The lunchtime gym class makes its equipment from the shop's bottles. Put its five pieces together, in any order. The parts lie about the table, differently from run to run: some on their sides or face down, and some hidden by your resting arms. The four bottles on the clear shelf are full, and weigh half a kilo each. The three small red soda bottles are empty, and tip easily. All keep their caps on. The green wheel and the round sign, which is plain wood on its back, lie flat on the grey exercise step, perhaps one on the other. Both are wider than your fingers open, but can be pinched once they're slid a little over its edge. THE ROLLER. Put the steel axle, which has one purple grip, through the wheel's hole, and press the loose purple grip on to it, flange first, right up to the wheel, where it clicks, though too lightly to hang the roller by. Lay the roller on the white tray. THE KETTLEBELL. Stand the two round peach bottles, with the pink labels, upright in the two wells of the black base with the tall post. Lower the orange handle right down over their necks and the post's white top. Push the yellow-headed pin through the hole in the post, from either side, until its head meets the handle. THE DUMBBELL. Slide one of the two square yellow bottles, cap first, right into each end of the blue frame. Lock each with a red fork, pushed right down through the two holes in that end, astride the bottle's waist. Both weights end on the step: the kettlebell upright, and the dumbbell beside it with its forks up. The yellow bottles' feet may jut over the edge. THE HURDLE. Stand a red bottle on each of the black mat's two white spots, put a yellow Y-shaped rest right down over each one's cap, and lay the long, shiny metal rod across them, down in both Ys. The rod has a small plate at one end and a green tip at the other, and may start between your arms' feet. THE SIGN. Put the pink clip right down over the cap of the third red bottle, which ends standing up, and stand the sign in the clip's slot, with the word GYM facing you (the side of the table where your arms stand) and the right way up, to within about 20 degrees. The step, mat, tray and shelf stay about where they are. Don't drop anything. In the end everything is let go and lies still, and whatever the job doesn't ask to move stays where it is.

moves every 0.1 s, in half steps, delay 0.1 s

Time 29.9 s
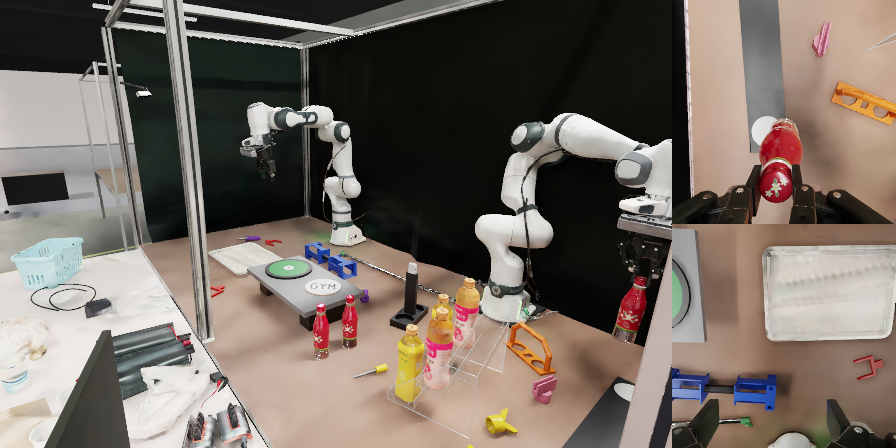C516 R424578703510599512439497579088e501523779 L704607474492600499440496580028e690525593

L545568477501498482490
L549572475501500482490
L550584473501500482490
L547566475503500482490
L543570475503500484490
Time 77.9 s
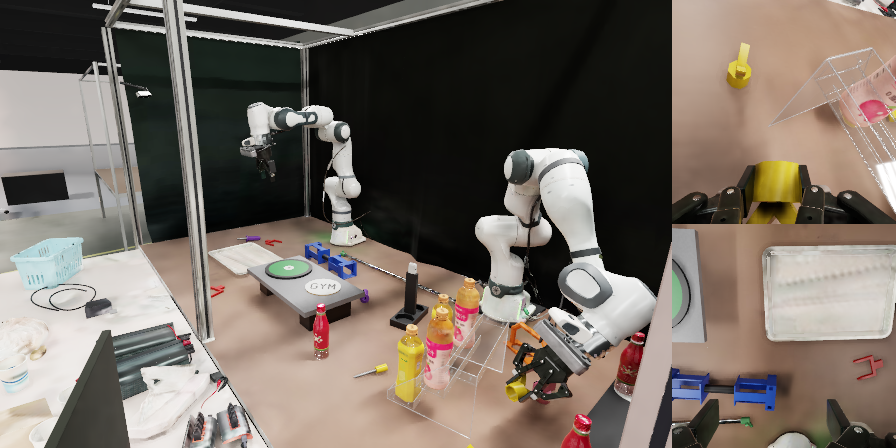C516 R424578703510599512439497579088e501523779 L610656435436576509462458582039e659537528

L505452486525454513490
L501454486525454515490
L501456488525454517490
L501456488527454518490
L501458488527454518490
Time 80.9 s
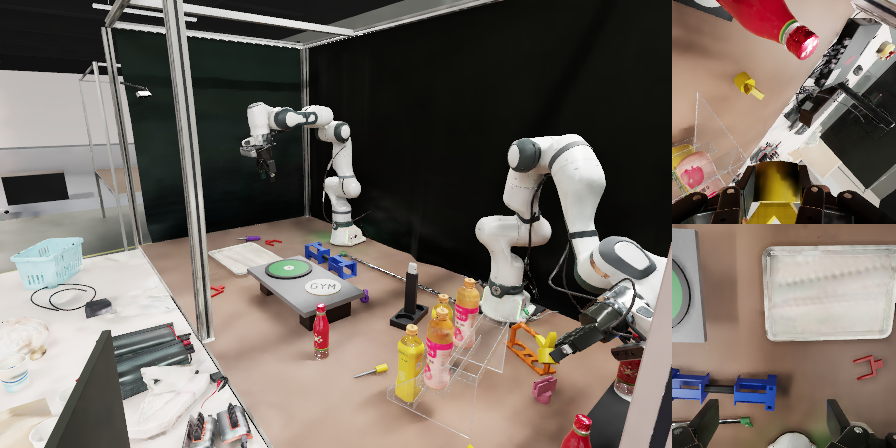C516 R424578703510599512439497579088e501523779 L619625423414543474493438422039e666529539

L523490455534468532490
L525496450534470532490
L527502444534470532490
L528506438534472534490
L530508432534472534490
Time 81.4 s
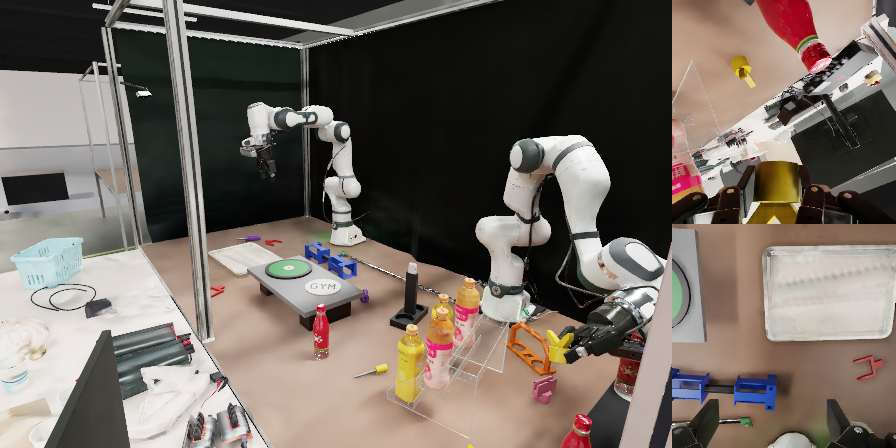C516 R424578703510599512439497579088e501523779 L623622420412536468516460410039e667530538

L533512422532472534490
L535514414532474534490
L534522408532474536490
L534530404534476536490
L525544410526480530490
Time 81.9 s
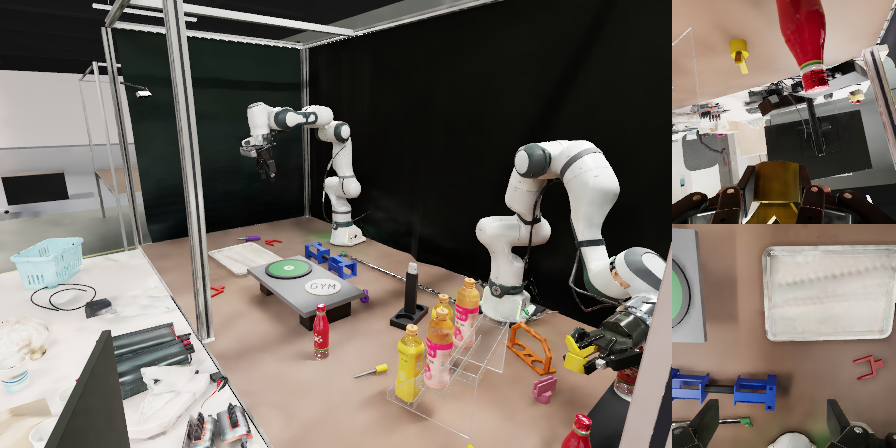C516 R424578703510599512439497579088e501523779 L627623413412528462535487407039e669533533

L515552419515486523490
L510548431507488516490
L502542442503492512490
L499534448501492510490
L499522452498494508490
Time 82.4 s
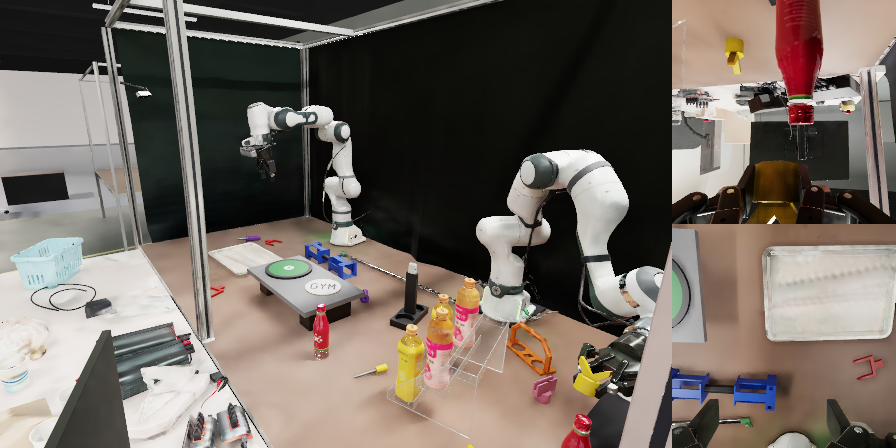C516 R424578703510599512439497579088e501523779 L629630407411525461541501409039e669539525

L497520454496494508490
L495520456496494506490
L495524456496492506490
L495522458496492506490
L495524458496492506490
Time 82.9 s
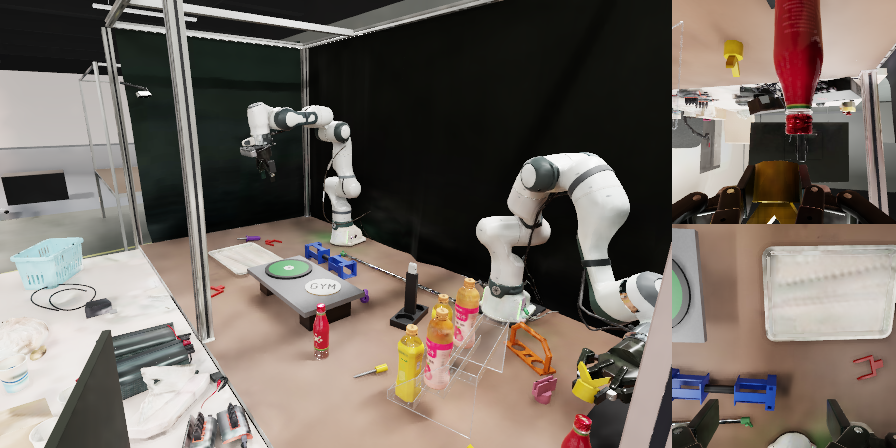C516 R424578703510599512439497579088e501523779 L628633406411524461541502409039e669541523

L495526458494492506490
L497524458494494504490
L499520458494494504490
L501518458494494504490
L502514460494494504490
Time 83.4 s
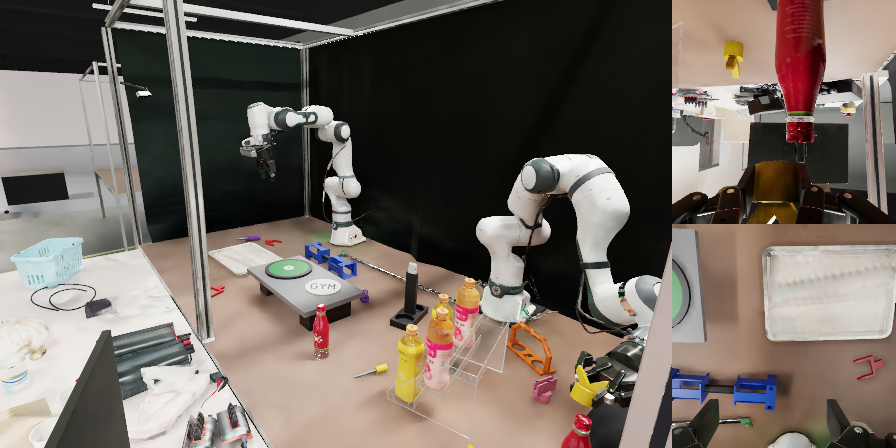C516 R424578703510599512439497579088e501523779 L627634405411524461541503409039e669542522

L502514462494494504490
L502514462494494504490
L502514462494494504490
L502514462494494504490
L502514462494494504490
L502514462494494504490
L500516468494494502490
L503514478494496502490
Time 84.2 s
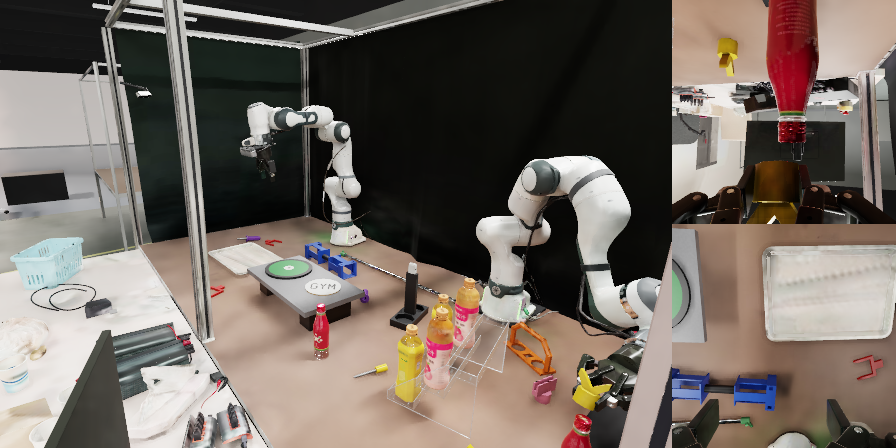C516 R424578703510599512439497579088e501523779 L627635403411522459542503409039e669543521

L503510488
L506502494
L506496496
L506494498
L506496500
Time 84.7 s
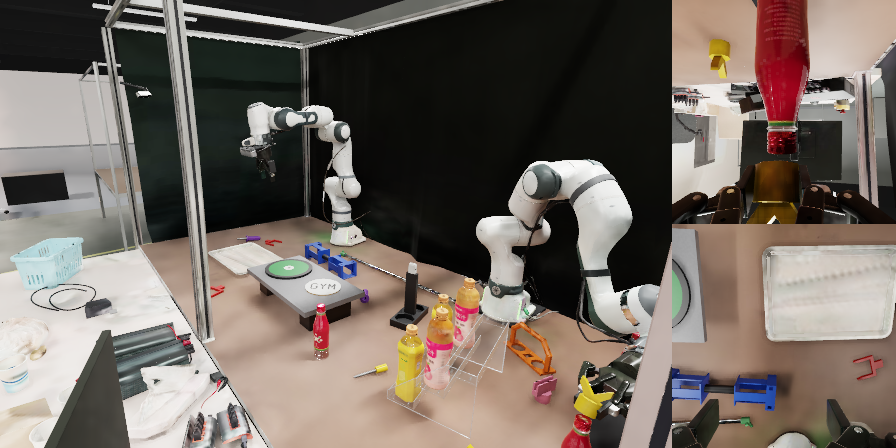C516 R424578703510599512439497579088e501523779 L627637400412521459543502410039e669545518

L504498500
L504498500
hold
hold
L500502500
L498506500
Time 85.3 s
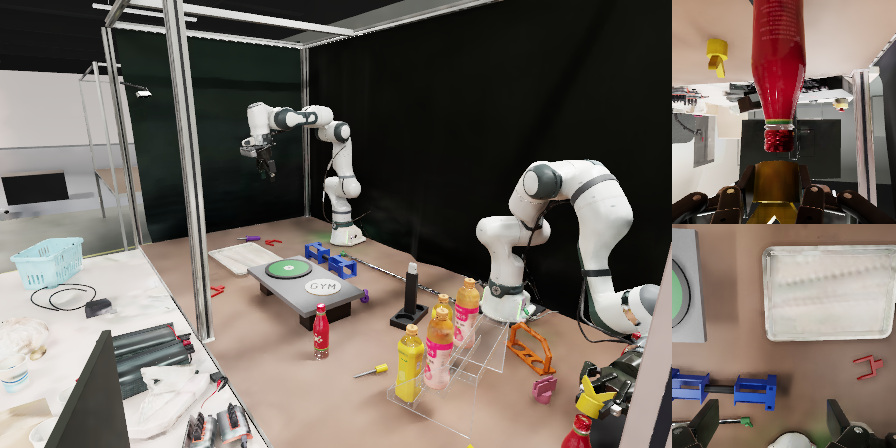C516 R424578703510599512439497579088e501523779 L627636400412521458543501410039e670545518

L498510500500498498490
L498514498
L498518498
L498518496
L496516496
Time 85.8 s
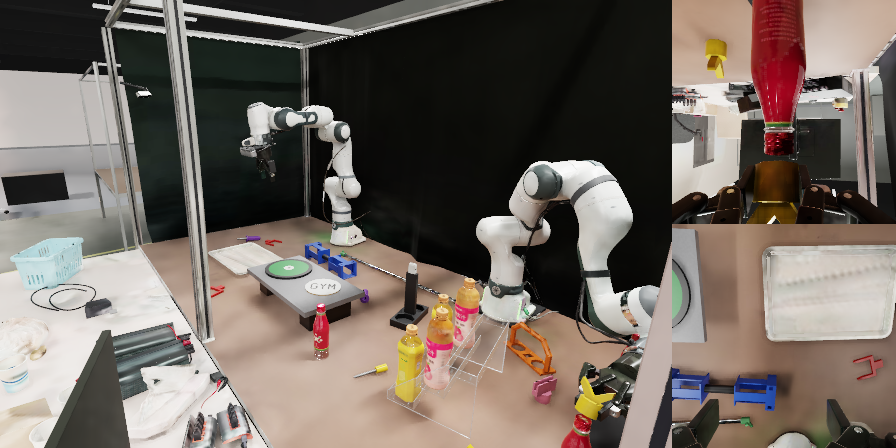C516 R424578703510599512439497579088e501523779 L627637400412521458543501410039e670545518

L492512494
L490510493
L489508491
L489508489
L489508489
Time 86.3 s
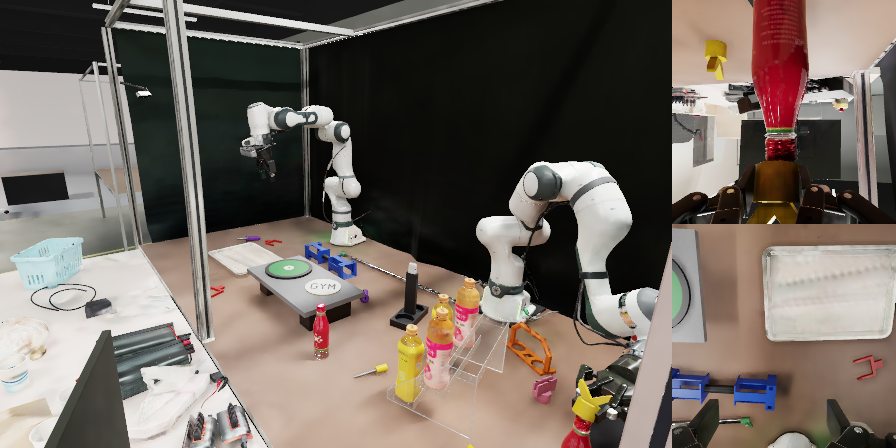C516 R424578703510599512439497579088e501523779 L626638400412520458544501410039e669546517

L491512491505498490490
L494514492509498483490
L494514496511500479490
L492512500515502477490
L494510506517502475490
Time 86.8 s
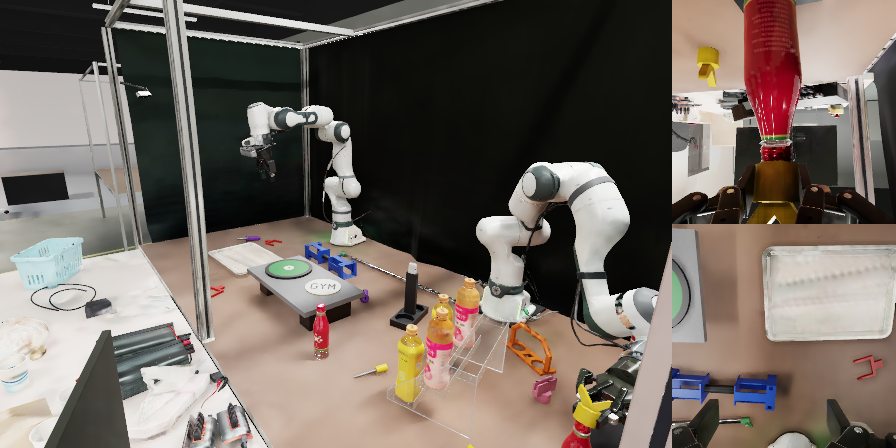C516 R424578703510599512439497579088e501523779 L625640397414525456545499411039e668546517

L499508510519502475490
L503504516515502479490
L505504518513502483490
L507504520511504487490
L507504520511504489490
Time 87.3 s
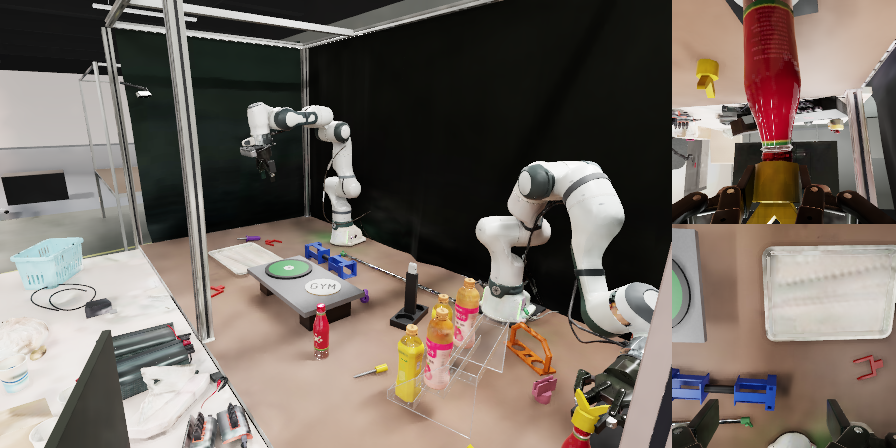C516 R424578703510599512439497579088e501523779 L623641396416533457545499411039e666546518

L507504520511502489490
L505504520509502491490
L505504520509502491490
L505504520509502491490
L505504520509502491490
L505504520509502491490
L505504520509502491490
L503504520509502491490
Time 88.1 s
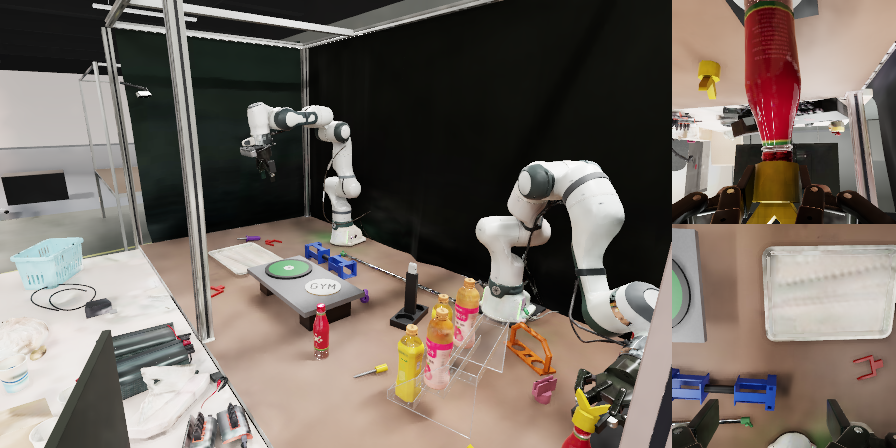C516 R424578703510599512439497579088e501523779 L624641396416535458545500411039e666545518

L503504516506502494490
L501502514
L499502512
L501502512
L501502512
L501500512
L499500512
L499500512
L499500512
L499500512
L499500512
L501500512
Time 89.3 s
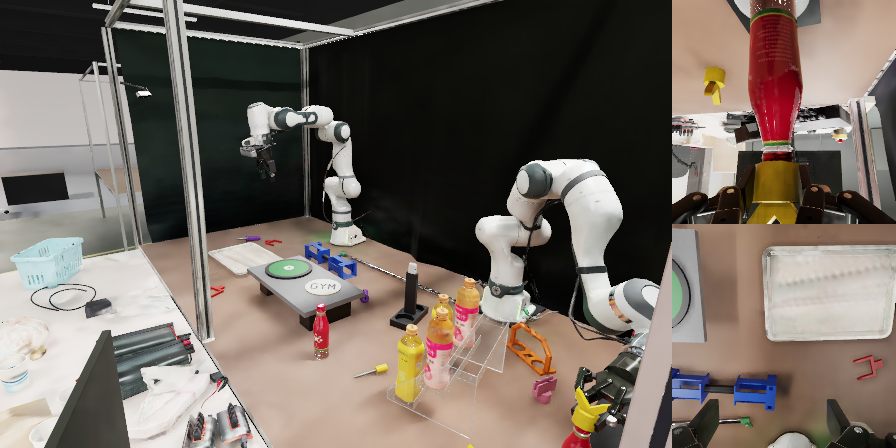C516 R424578703510599512439497579088e501523779 L624641397417538460544501410039e665545519

L500500508
L500500504
hold
L500502500504500494490
L500504500507500486490
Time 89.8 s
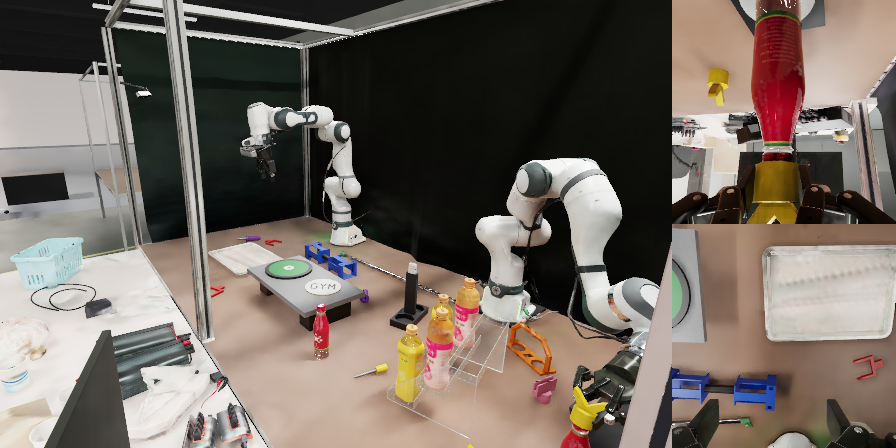C516 R424578703510599512439497579088e501523779 L624641398417539460544501410039e665544520

L500506500511498479490
L498506498511498477490
L496504496509500479490
L498502496509500481490
L500502494507500484490
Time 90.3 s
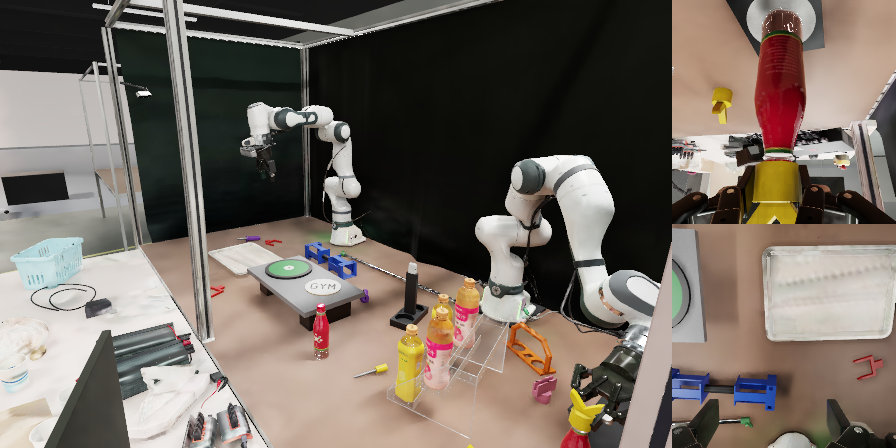C516 R424578703510599512439497579088e501523779 L624643399423552463544501410039e662542522

L500502492507500486490
L499504490503500490490
L497504488
L497504488
L497506488
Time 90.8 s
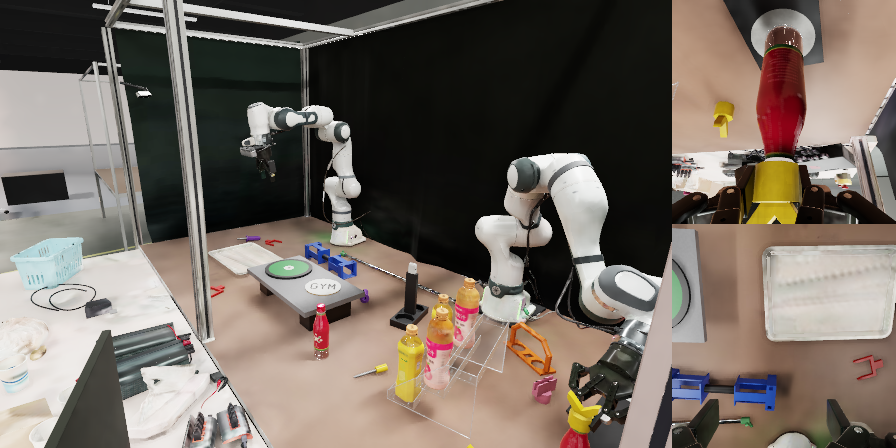C516 R424578703510599512439497579088e501523779 L624644400428560465545501411039e660541523

L499508488
L499510488
L497510488
L497510488
L497510488
L497510488
L497510488
L497510488
L497510488
L497506488
L497504488
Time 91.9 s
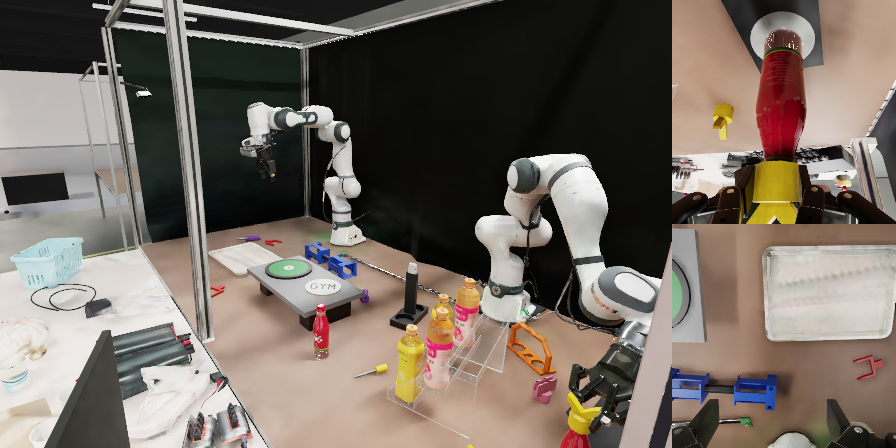C516 R424578703510599512439497579088e501523779 L625645400429560465545501411039e660541522

L498502492
L498502496
hold
hold
L498502500502502502516
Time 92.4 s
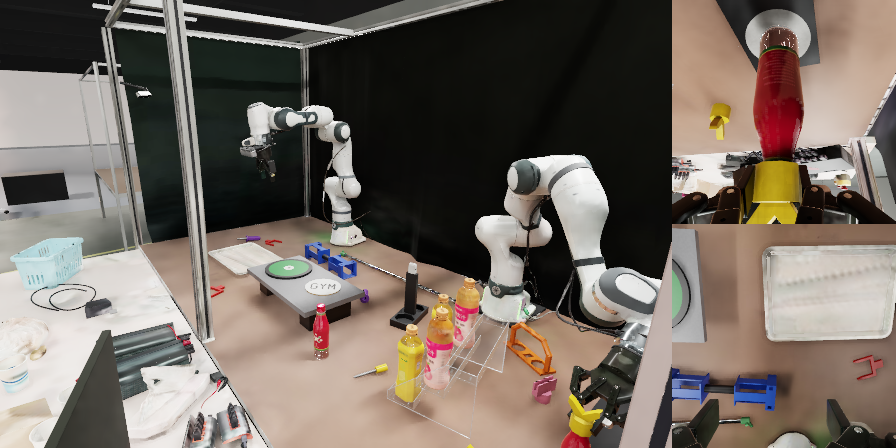C516 R424578703510599512439497579088e501523779 L624645398429560464545500411039e660542522

L498502500502500502516
L498502500502500502516
L500502502502500502513
hold
L500496500
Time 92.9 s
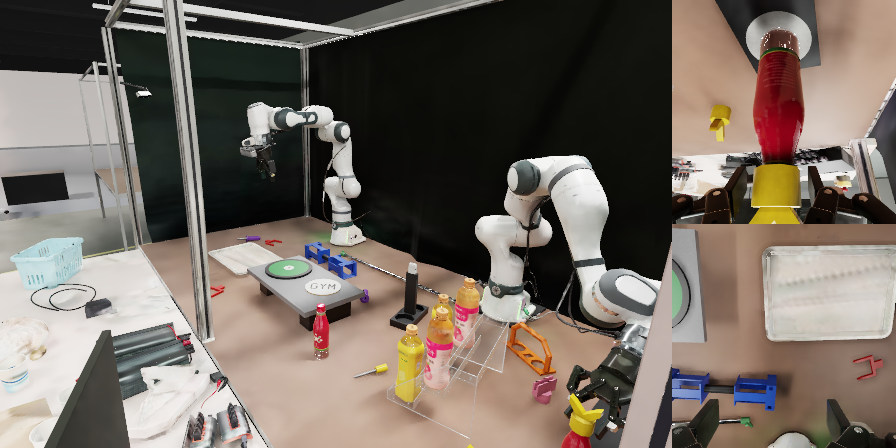C516 R424578703510599512439497579088e501523779 L624646399429561465545501411055e660543521

L498494498
L498494498
L498494498
L498494500
L498494500
L504488504
L510484505
L523474513
L533466518
L550448531
L563432542
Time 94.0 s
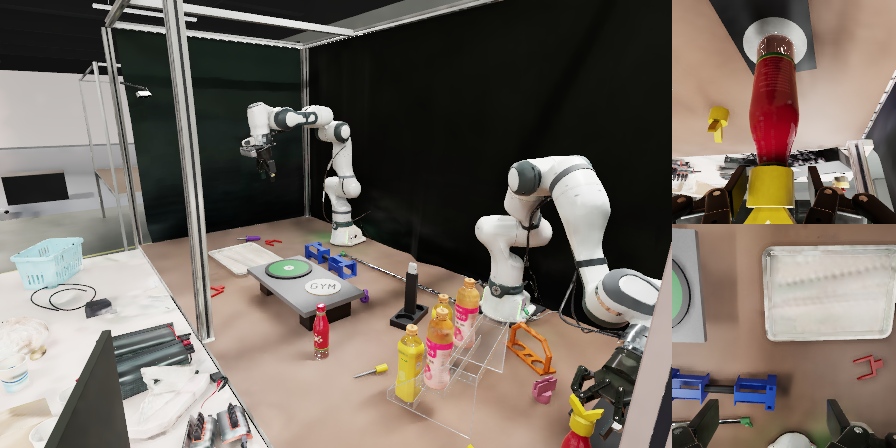C516 R424578703510599512439497579088e501523779 L627646398429561464545500411055e660542522

L561400548494508498500
L556378557490514493500
L525372555481522485500
L497376552477526479500
L463404548474530476500
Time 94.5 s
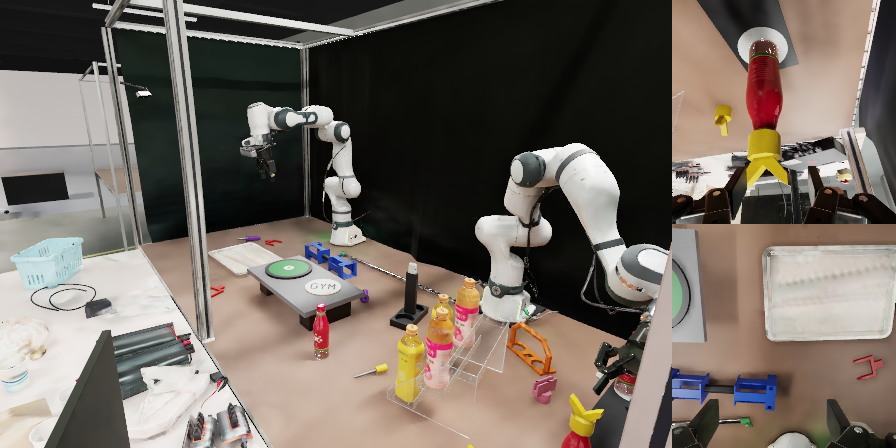C516 R424578703510599512439497579088e501523779 L637630400431563466538492408055e663537528

L441434544472534474500
L430462538470536472495
L432480534468538470495
L440488530468538468494
L446488527468540470500
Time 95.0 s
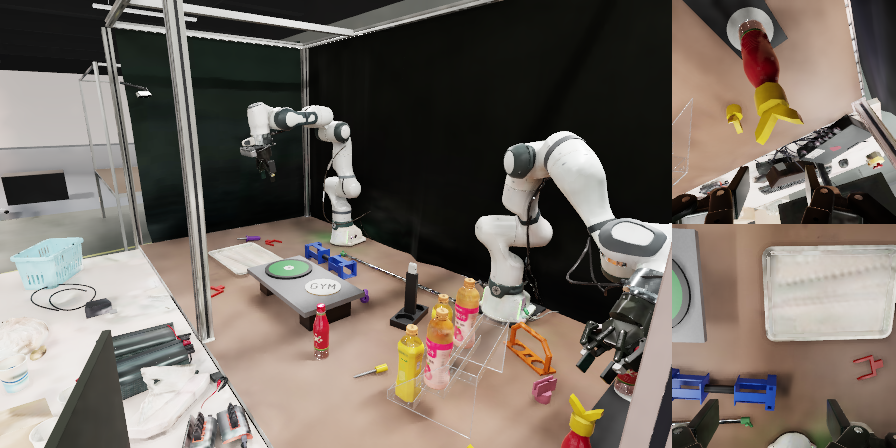C516 R424578703510599512439497579088e501523779 L626620403435570470516473405050e661532535

L451484525468540470500
L455482523468540472500
L459480521468542472500
L459480519470542472500
L461480516470544472500
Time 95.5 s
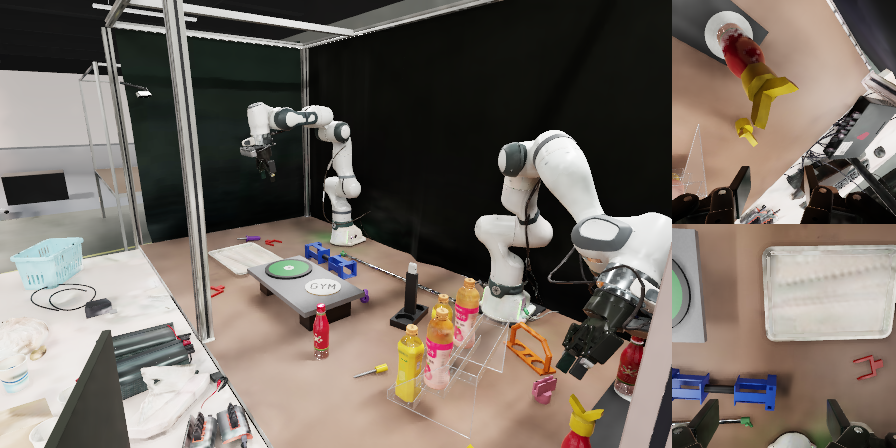C516 R424578703510599512439497579088e501523779 L616620405442577473486458410049e657532536

L461482514470544474500
L461482512472546474494
L463486510472546474494
L462488508474546474493
L462490506474546476500
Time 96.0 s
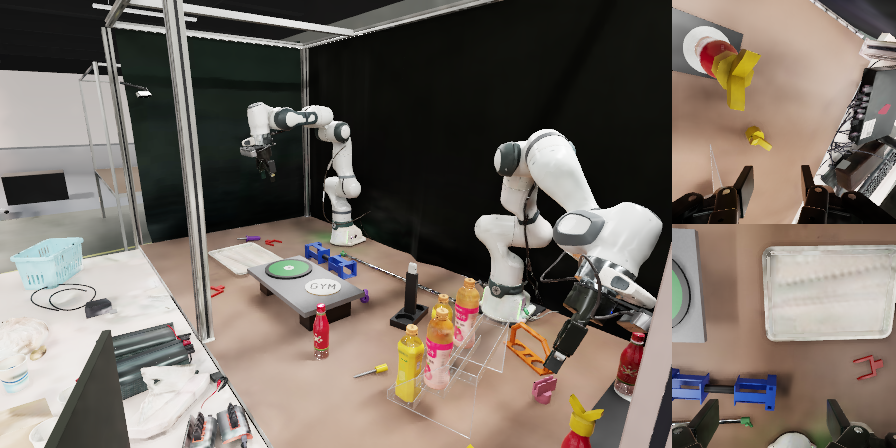C516 R424578703510599512439497579088e501523779 L608619407449583476456451425043e655532537

L464494504476548475500
L464496500476548475500
L464500498478550475500
L462504498480550475500
L462506498483552477500
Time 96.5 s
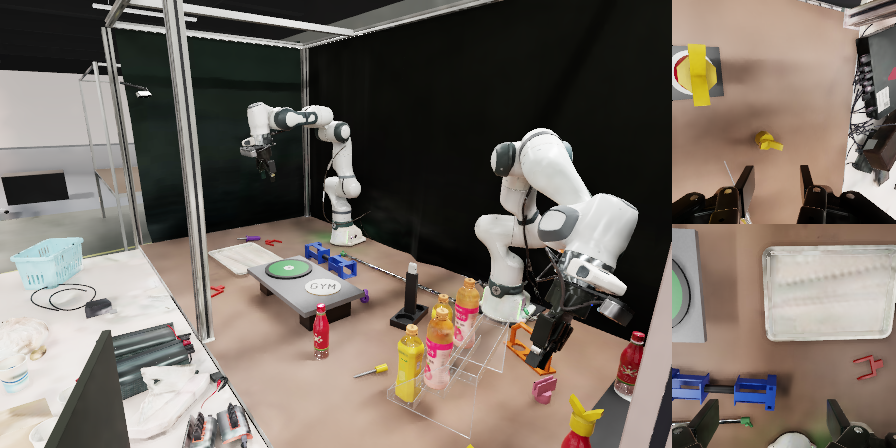C516 R424578703510599512439497579088e501523779 L601619408456587478430452447042e652532536

L462506500483552477500
L462506500485554477495
L462506502487554477495
L462506502487554477494
L462506500489554479500
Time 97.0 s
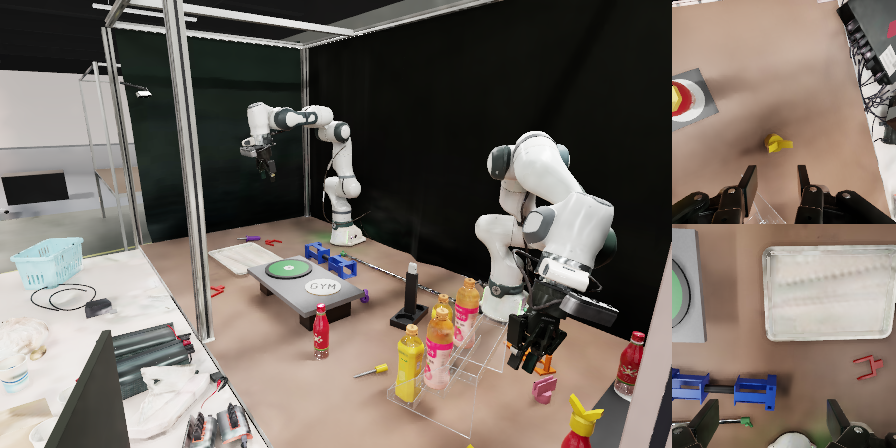C516 R424578703510599512439497579088e501523779 L594620408464591481411460476037e649535534

L462508500489556479500
L464510500491556479500
L464514500491556479500
L464516500491556479500
L462518500493556480500
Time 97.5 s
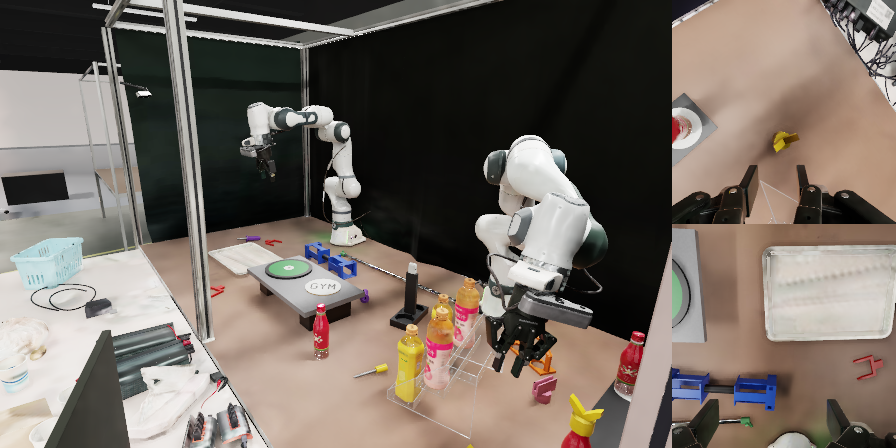C516 R424578703510599512439497579088e501523779 L588623409472595485404473507036e645538531

L462520500495556480500
L464524500495558480500
L466526498495558482500
L468532498497558482500
L470534498499558482500
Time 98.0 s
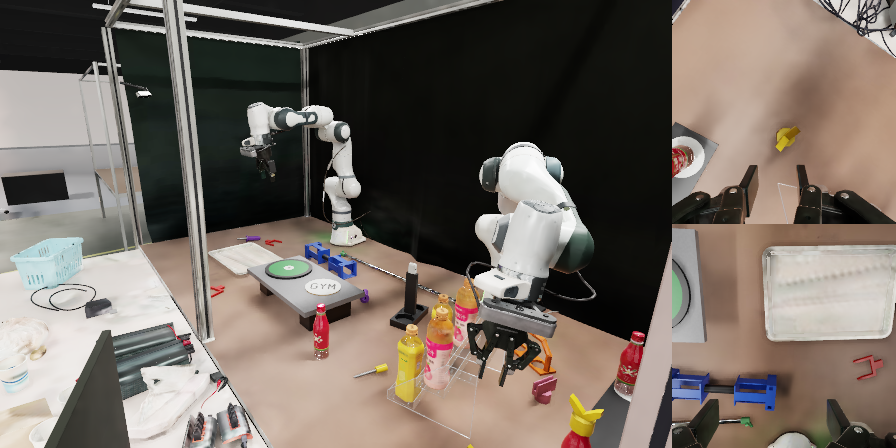C516 R424578703510599512439497579088e501523779 L581628410480597489409486539036e641543526

L472540498499558482500
L474544498499558484500
L476552497501558484500
L480556499501558484500
L480562497503558486500
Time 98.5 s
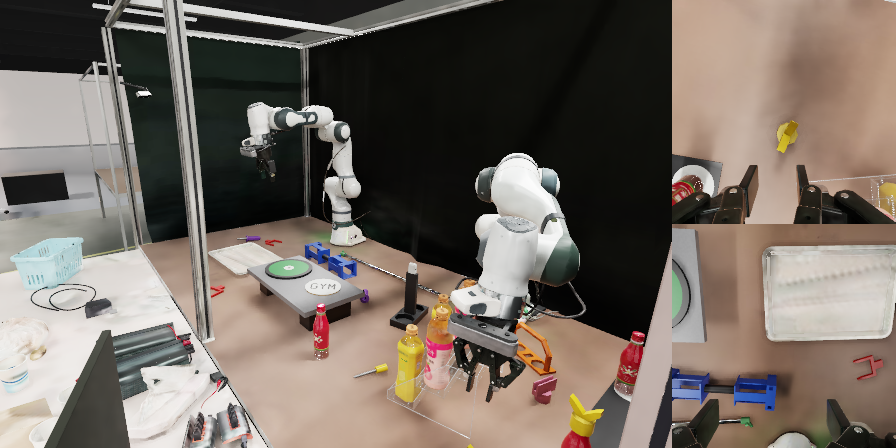C516 R424578703510599512439497579088e501523779 L577638410489599494425496567036e636551521

L480568497503558486500
L484546497503544490500
L484544497504538492500
L486538499504534494500
L488534499504534494500
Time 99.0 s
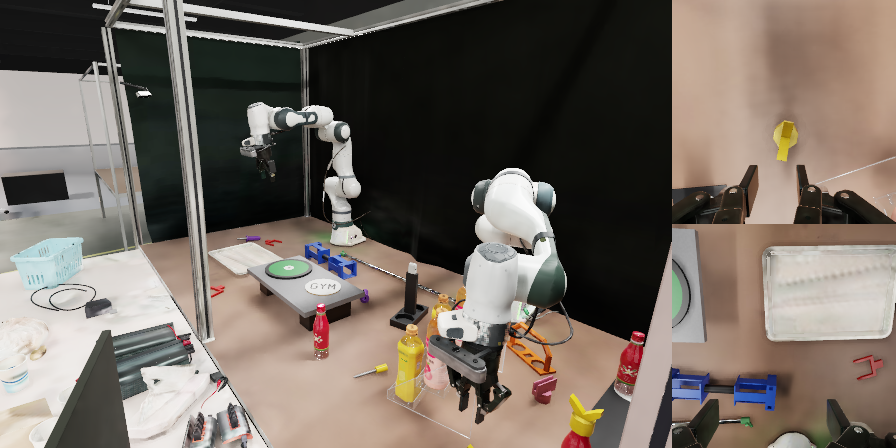C516 R424578703510599512439497579088e501523779 L575650410496600497445500584036e633559516

L490532501504530496500
L492520500504524498500
L494514500502520498500
L496510500502516498500
L494508502502514498500
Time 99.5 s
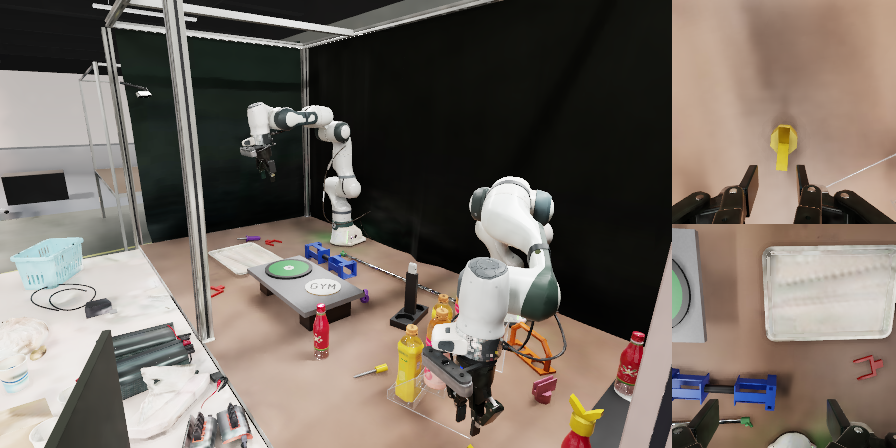C516 R424578703510599512439497579088e501523779 L574657410499600499455501589036e631564514

L494510502502514500500
L494512502502514500500
L494514500502514500500
L494510498502514500500
L494504498502512502500
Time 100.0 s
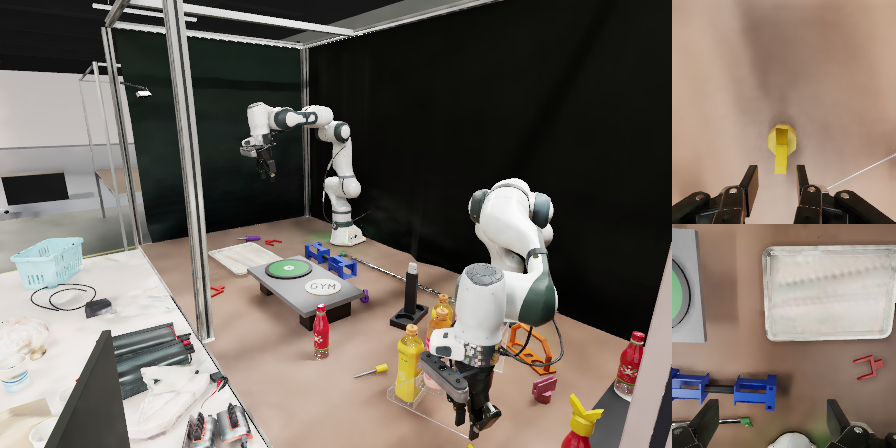C516 R424578703510599512439497579088e501523779 L574660410500600499458501591036e630565514

L494498498502510502500
L494494498502510502500
L494492500502510502500
L496492500502510502500
L496494502502508502500
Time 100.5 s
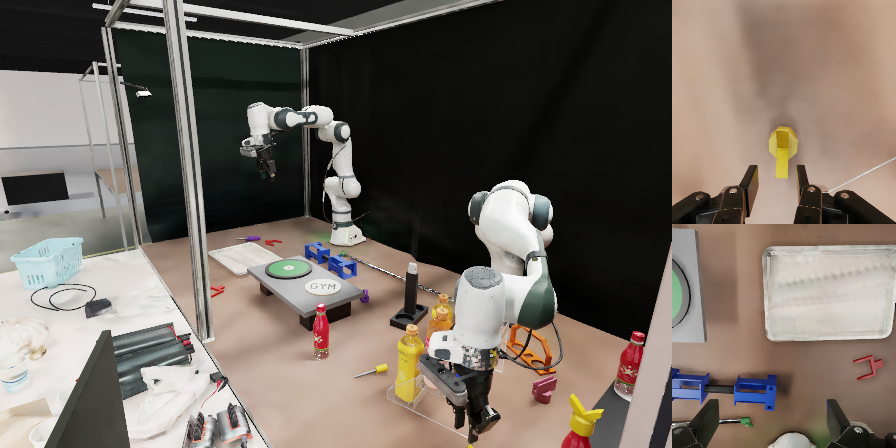C516 R424578703510599512439497579088e501523779 L573661410500600499459501591036e630567513

L496494502502508502500
L496494502502508502500
L496494502502508502500
L496494502502508502500
L498494502502508502500
L500496502
L504498500
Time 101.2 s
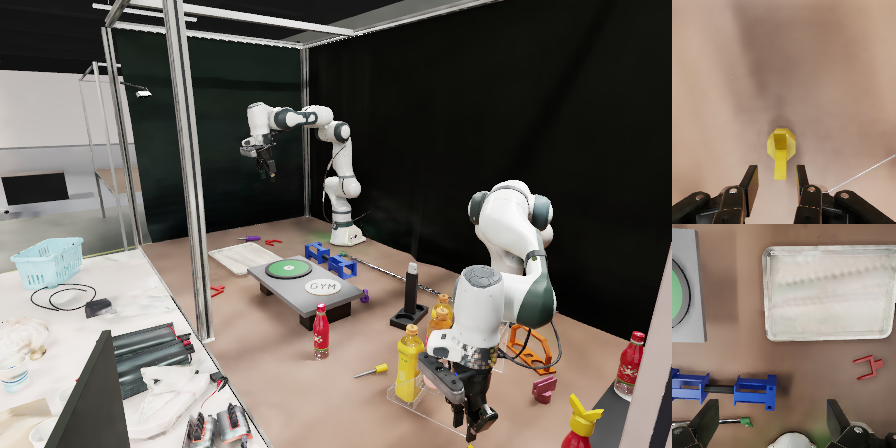C516 R424578703510599512439497579088e501523779 L572661410500600500462500592036e630567513

L504498500
hold
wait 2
L502520502
L502542500
L502562500
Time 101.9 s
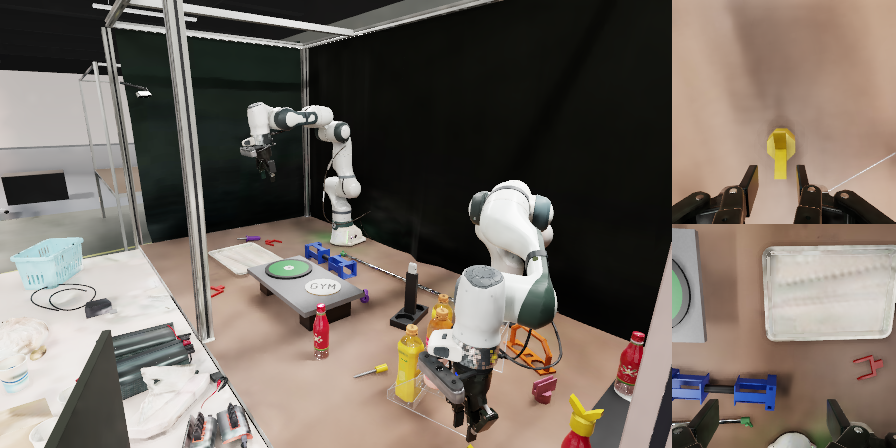C516 R424578703510599512439497579088e501523779 L573661410499600500463500593036e630567513

L500570498
L498556494
L496546494
L496536492
L496528492
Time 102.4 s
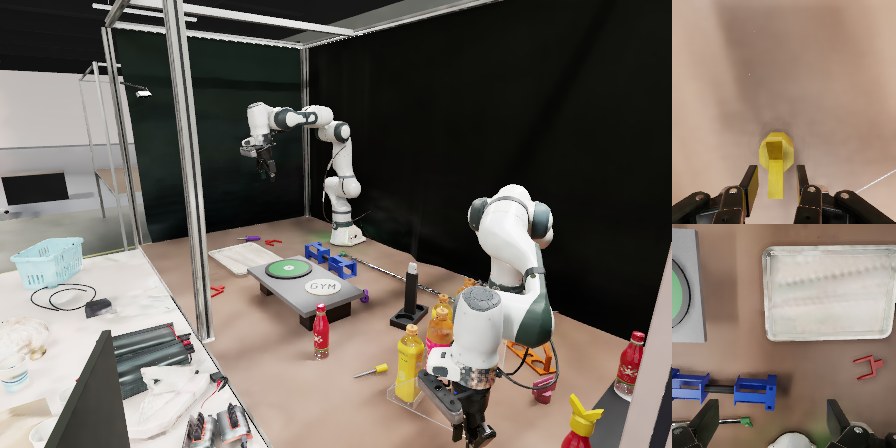C516 R424578703510599512439497579088e501523779 L573672411500600502463498593036e629571511

L498526492
L498524492
L498522492
L498518492
L498518492
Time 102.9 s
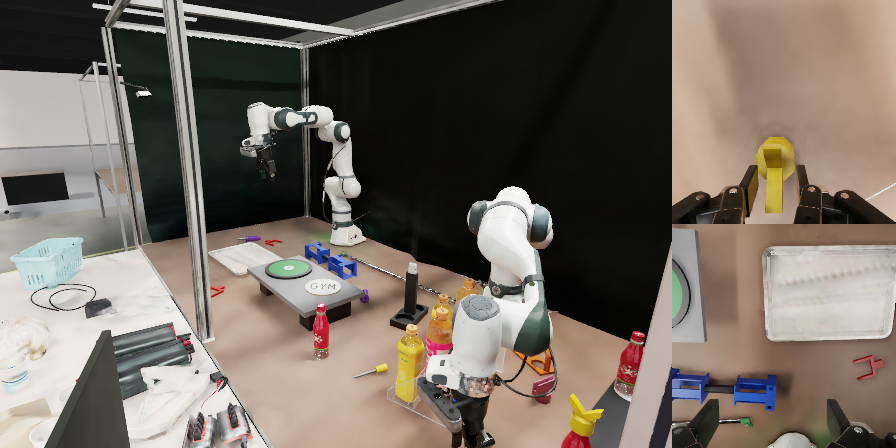C516 R424578703510599512439497579088e501523779 L573676411500600502463498593036e629574510

L498518492
L496514492
L496510492
L496506492
L498504492
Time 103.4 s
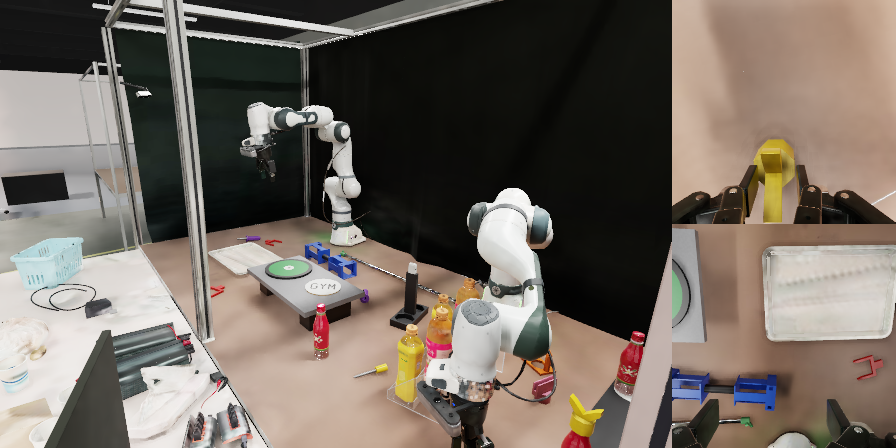C516 R424578703510599512439497579088e501523779 L573679411500600502463498593036e629575510

L498502492
L498504494
L500504496
L500504496
L500502496
L500502496
L498502496
L498502496
L498502496
L498502496
L500502496
hold
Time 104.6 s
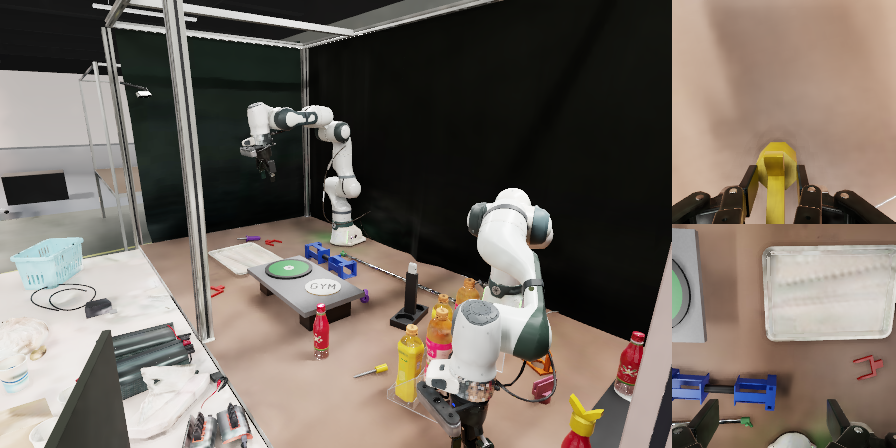C516 R424578703510599512439497579088e501523779 L573679410500600501463499593036e629575510

hold
L500502500500500500464
L500502502500500500464
L500502502500500500464
L500502500500500500478
